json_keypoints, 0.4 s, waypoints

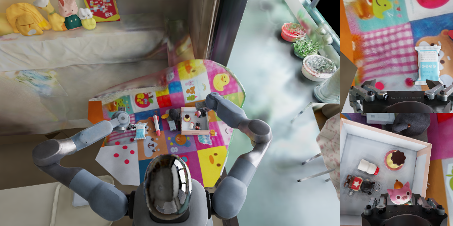R 646 -201 66, 25 18 -95, 95 14 28, 46. L 487 296 152, 27 14 -95, 4 -99 -13, 102. Camera -92 -16 1348, 50 2 -86, 0 -100 -2
{"right": {"points": [616.0, -222.4, 179.9, 614.9, -205.5, 56.7, 677.4, -196.3, 74.9]}, "left": {"points": [454.7, 279.5, 265.9, 489.8, 235.7, 143.5, 484.9, 356.6, 159.7]}}

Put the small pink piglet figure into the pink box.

{"right": {"points": [617.0, -230.1, 145.4, 634.1, -210.2, 27.6, 659.0, -206.7, 34.6]}, "left": {"points": [454.9, 280.3, 265.8, 489.3, 235.1, 143.5, 485.4, 357.2, 159.3]}}
